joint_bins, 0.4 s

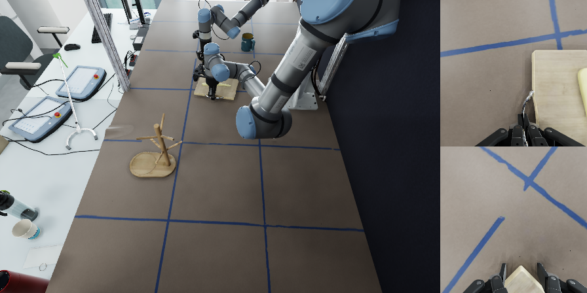R joints 42 -62 86 -78 117 111, 517 -274 15, -1 0 -100, -80 -59 0, 56. L joints -31 -134 -82 -96 -111 -59, 458 87 28, 0 1 -100, -16 -99 -1, 6. Camera 379 1117 999, 2 -58 -82, -100 -4 0

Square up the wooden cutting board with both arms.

128 128 126 129 128 128 162 128 128 128 128 128 128 1
